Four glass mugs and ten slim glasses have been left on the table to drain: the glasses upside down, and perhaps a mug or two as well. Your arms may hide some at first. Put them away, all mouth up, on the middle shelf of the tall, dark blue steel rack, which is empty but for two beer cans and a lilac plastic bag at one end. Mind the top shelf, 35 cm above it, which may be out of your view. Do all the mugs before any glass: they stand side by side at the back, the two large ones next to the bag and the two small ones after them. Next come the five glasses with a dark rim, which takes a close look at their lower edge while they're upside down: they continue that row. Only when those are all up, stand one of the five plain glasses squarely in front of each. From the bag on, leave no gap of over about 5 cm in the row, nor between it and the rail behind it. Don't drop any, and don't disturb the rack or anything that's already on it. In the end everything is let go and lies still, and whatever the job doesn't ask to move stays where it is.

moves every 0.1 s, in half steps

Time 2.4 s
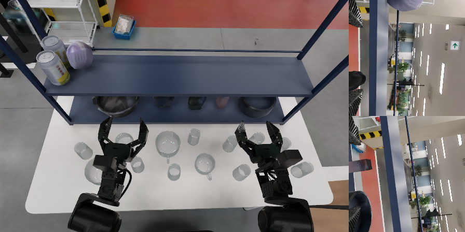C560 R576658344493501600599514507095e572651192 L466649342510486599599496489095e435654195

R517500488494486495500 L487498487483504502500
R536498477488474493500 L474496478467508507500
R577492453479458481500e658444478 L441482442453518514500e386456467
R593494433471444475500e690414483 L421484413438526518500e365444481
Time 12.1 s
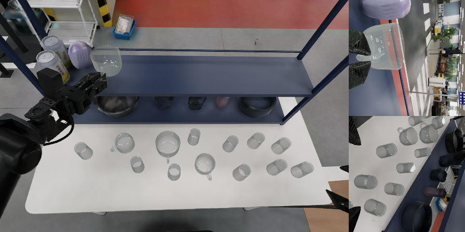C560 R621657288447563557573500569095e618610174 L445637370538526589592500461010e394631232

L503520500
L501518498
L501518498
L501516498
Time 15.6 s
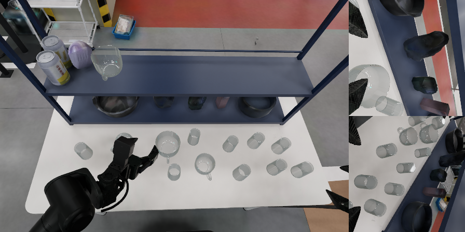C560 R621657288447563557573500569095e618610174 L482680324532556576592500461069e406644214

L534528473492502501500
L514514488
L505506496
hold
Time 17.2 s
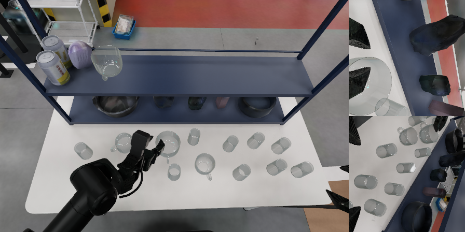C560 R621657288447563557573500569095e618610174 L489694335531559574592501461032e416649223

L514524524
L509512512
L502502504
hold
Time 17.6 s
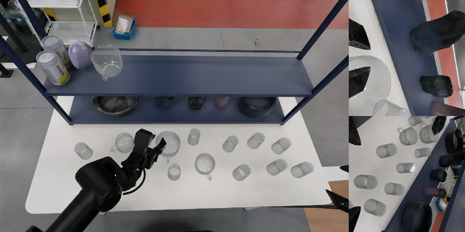C560 R621657288447563557573500569095e618610174 L491696337531559574592501461030e418650225

hold
L502498501501502498470
L502500501501502498469
L497502500500500500479
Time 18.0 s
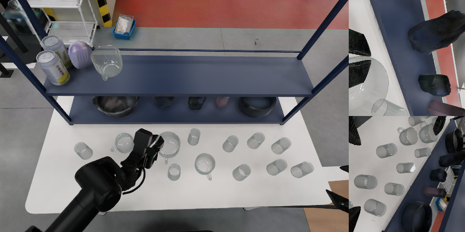C560 R621657288447563557573500569095e618610174 L491696337532558575592500460008e418649225

L498504499500500500493
L498504499500500500493
L498504499500500500493
L496486495
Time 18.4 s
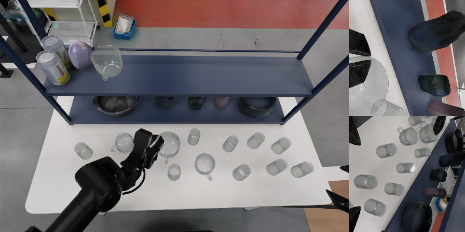C560 R621657288447563557573500569095e618610174 L491695337532559574592500460008e417649225

L493470492499504502493
L483468482500514500493
L473470479504522498493
L466482476504522498493
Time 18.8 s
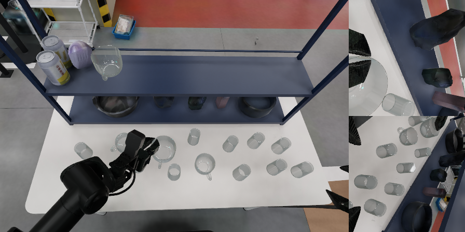C560 R621657288447563557573500569095e618610174 L487693332540560569587500450007e409645223

L470490474504520498493
L481500482503514500493
L489508491503508500493
L501510498
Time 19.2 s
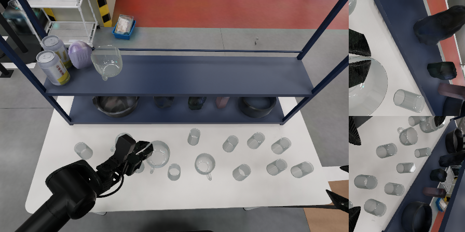C560 R621657288447563557573500569095e618610174 L483695328546559566582501443007e402640221

L503514500
L504506501
L502506497
L502506497
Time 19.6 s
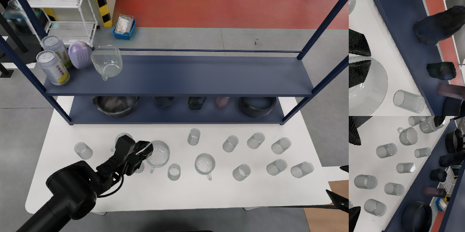C560 R621657288447563557573500569095e618610174 L483695329547558567582501442008e402640220

L502506497
L502506497
L502506497
L502506497
L501506496
L501506496
L502506497
L502506497
L501506496
L501506496
L502506497498500499523
L502506497498500499523
L505500496498500499519
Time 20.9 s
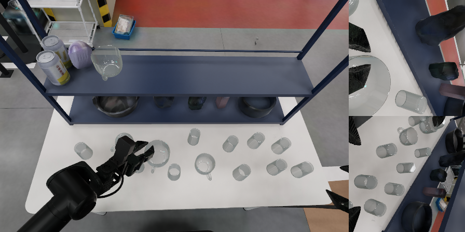C560 R621657288447563557573500569095e618610174 L482697328546559566582500442025e402641220

L504496498500500500508
L503492502
L502494504
L500496503
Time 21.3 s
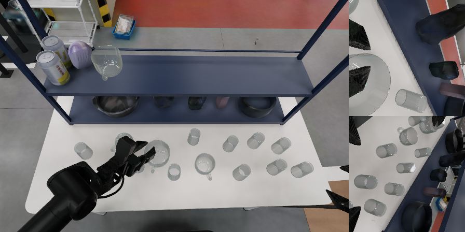C560 R621657288447563557573500569095e618610174 L483696328546559566582500442029e401640220

L500496503
L492474491
L485452481
L473422469503500500500
L468400460505500496500
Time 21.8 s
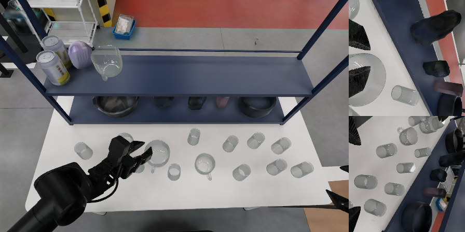C560 R621657288447563557573500569095e618610174 L480684323547558567582499443029e397637216

L483422441508496496515
L499458423507492498515
L528520398504488495530
L540562397502480497524
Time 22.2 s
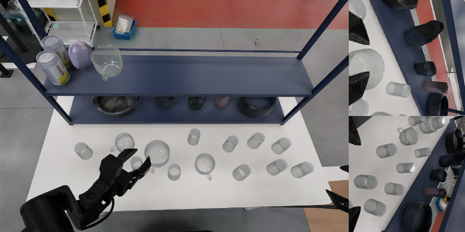C560 R621657288447563557573500569095e618610174 L480678310541551575587503451052e393632202

L542562383501474493522
L530528389506470489512
L520510412505476491507
L513506434501482493500
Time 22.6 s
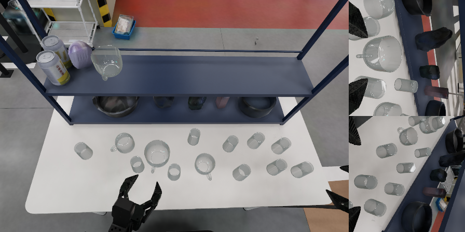C560 R621657288447563557573500569095e618610174 L484682292528545585595501468069e400633185

L506502469500490497500
L504506485
hold
hold
hold
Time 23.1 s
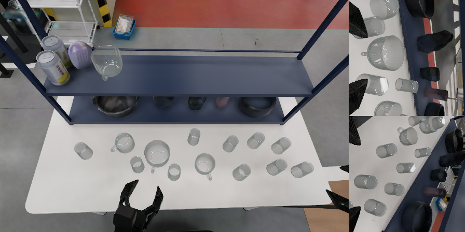C560 R621657288447563557573500569095e618610174 L484683290526545585596500471069e402634182

L499520512506496499484
L500540523510494497484
L504564531511494496468
L502570540515492497475
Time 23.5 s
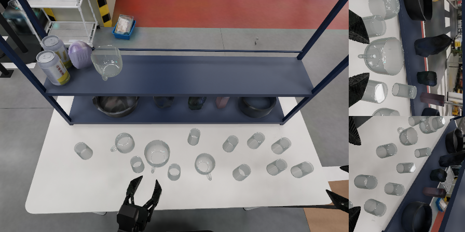C560 R621657288447563557573500569095e618610174 L484690295523537590597500475045e408638182

L503568545514492498476
L509562547512496497486
L509542545511498496492
L507534536508500499500
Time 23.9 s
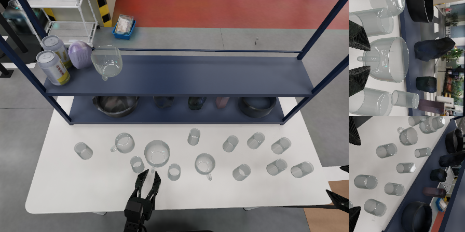C560 R621657288447563557573500569095e618610174 L486700304521528594598500478027e417646186

L505516519
L502506507
hold
hold
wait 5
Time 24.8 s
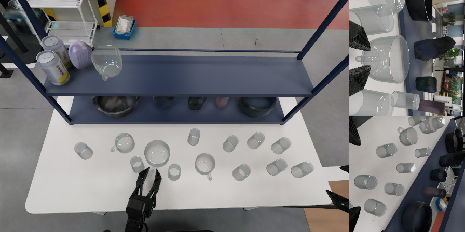C560 R621657288447563557573500569095e618610174 L486702306521527594598500478026e419647188

L500500500500500500473
L500500500500500500473
L500500500500500500482
L500500500500500500491
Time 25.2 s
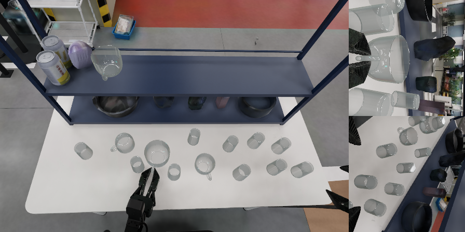C560 R621657288447563557573500569095e618610174 L486702306521527594598500478009e419647188

L500500500500500500491
L500500500500500500491
L500476500
L500452500
L501410508
L502384514
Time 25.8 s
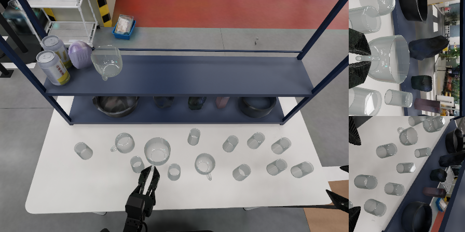C560 R621657288447563557573500569095e618610174 L487691306521529593597501478009e416645187

L508364526505500496491
L511364534507498498491
L515358549507494498491
L519356560508492496491
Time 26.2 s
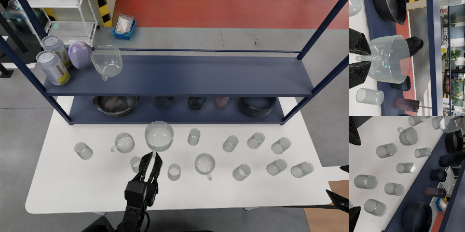C560 R621657288447563557573500569095e618610174 L489667313519528594598501480009e417647191

L506352571510488497491
L492358575508486496491
L460368581507482498491
L434384583504480498491
